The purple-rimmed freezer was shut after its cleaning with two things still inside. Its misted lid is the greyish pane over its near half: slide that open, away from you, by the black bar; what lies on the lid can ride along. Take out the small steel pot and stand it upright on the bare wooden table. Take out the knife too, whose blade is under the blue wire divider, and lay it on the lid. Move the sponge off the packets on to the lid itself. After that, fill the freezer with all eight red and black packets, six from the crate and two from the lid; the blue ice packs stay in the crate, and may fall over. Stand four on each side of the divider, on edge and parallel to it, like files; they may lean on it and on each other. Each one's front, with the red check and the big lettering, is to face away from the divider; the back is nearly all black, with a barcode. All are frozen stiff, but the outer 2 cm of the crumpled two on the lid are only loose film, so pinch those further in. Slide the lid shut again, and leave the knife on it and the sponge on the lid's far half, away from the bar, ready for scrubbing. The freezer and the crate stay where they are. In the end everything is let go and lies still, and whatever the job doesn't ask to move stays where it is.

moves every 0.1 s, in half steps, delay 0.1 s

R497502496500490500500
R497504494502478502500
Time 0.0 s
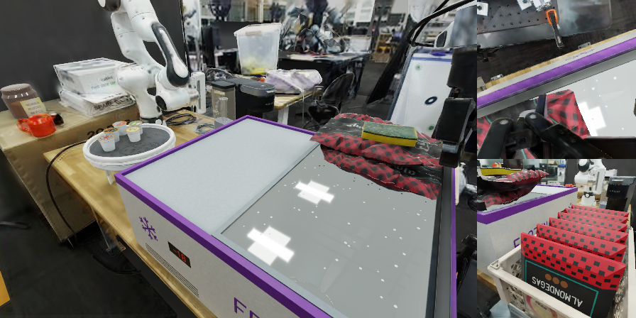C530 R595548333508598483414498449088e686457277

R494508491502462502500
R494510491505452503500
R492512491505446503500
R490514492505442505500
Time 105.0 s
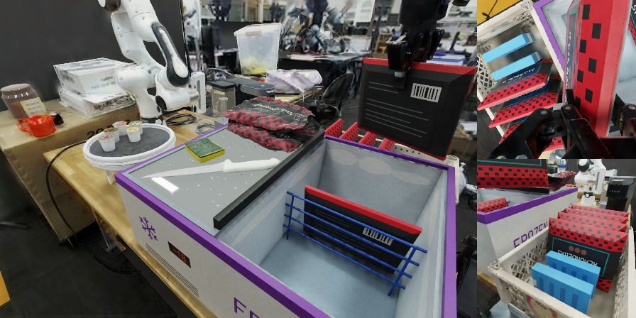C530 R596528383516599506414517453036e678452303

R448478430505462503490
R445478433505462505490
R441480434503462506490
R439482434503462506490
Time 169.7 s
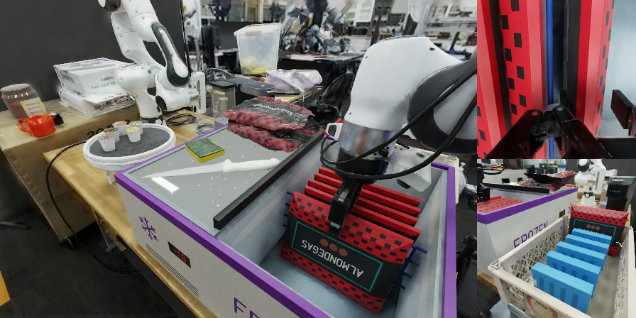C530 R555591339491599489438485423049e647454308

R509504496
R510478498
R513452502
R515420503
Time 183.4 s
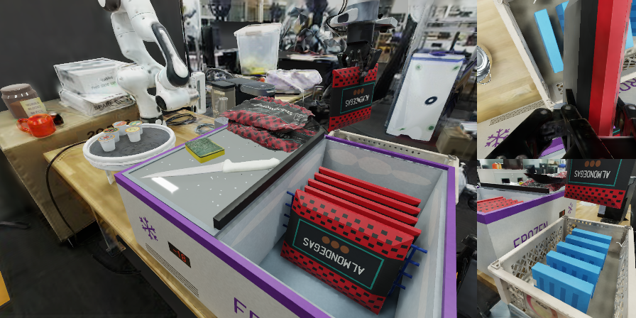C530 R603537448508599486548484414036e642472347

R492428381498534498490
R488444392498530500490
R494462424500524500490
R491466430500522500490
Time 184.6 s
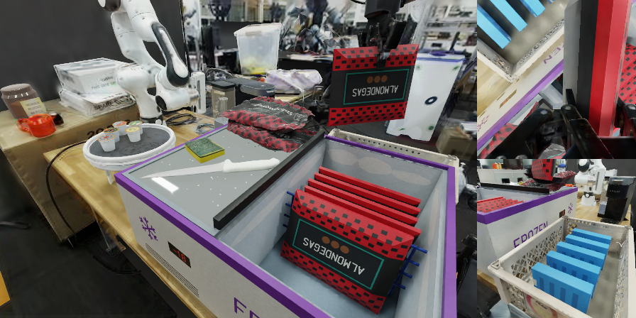C530 R592523410505598482513481403036e653456322

R464472436503522506490
R458472428503526506490
R465474441503522507490
R462476440503522507490
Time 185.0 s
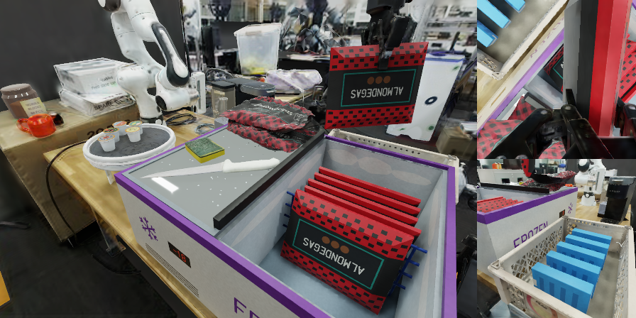C530 R587521399504598481503481402036e656454316

R460480436503524507490
R454482429503526507490
R461482444503522507490
R458484441503522507490
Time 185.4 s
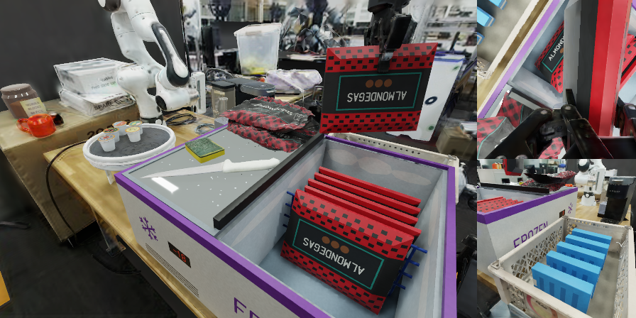C530 R582521388502598482493482402036e659453311

R458486439501524508490
R452488430501526508490
R459486445501520508490
R457486443503522507490
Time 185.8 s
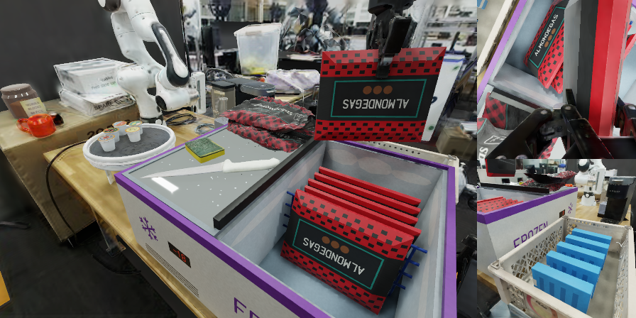C530 R577523378500598482482482403036e662452306

R454486441501524508490
R449486432501526508490
R458484447501522508490
R457484443501522508490
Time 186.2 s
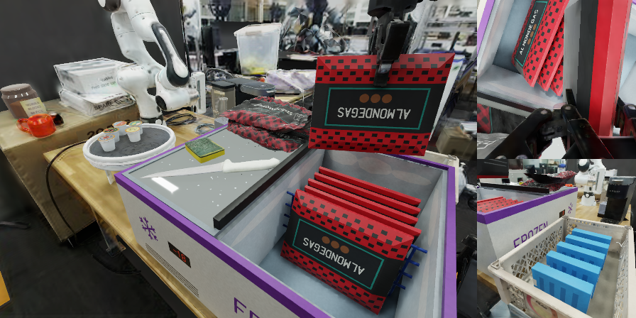C530 R571524367499598483472483405036e665452303

R454484441501524508490
R449486432501526508490
R456484447501522508490
R453482444501522508490
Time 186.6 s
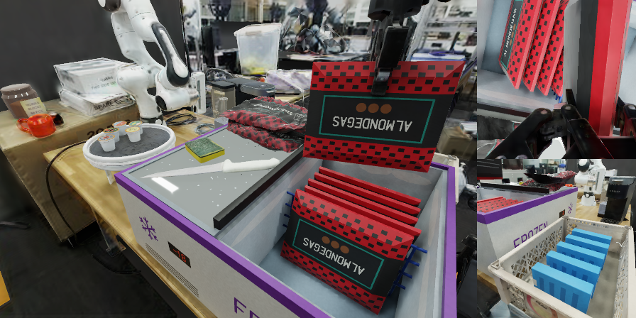C530 R566526357497599484463484409036e667451299

R451482442500524508490
R445484433500526508490
R452482448500522508490
R451486446500522508490
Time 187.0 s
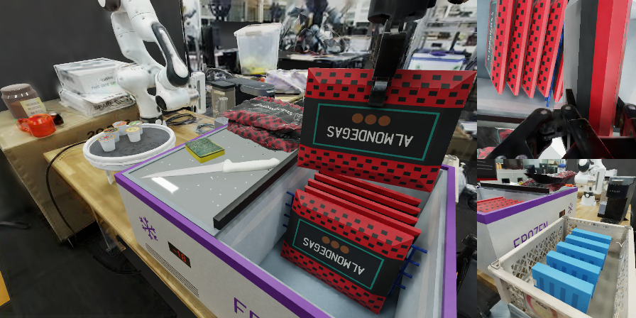C530 R561528346495599484453484413036e668452297

R451488442500524508490
R445492435500526508490
R452488450500520508490
R457508457500516508490
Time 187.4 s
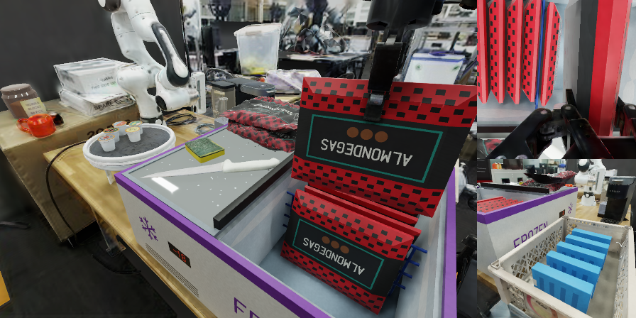C530 R555530336494599486445485418036e668452295

R462528469500516508490
R465536476498516509490
R471550485498512509490
R475558495498508509490
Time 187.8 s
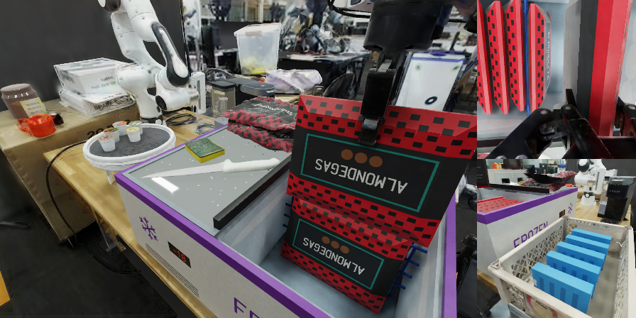C530 R553539331492599486440485422036e668452294

R474554503497504507490
R474560505497504507490
R471564505497502507490
R471556505497502507490
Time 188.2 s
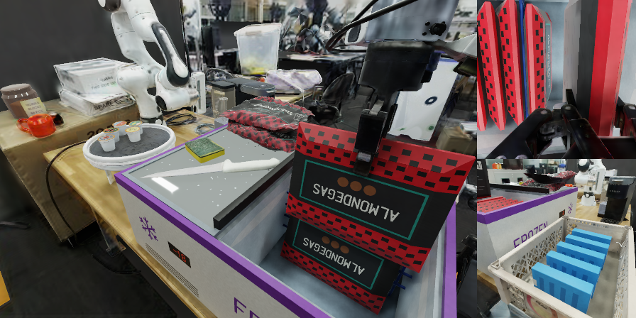C530 R554551330492599487439485423036e666452295

R471560505497502507490
R471564505498500509490
R469558508498500509490
R471564507497498507490
